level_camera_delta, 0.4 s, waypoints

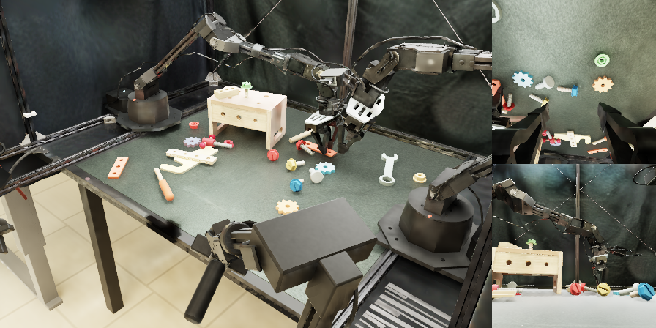R 218 438 854, -31 93 20, -49 3 -87, 57. L 231 587 1111, 16 98 -12, 67 -1 74, 25. Camera 604, 0 50 87, 100 1 0

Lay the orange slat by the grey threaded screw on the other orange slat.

R500500500500500500501 L504461499499500498489
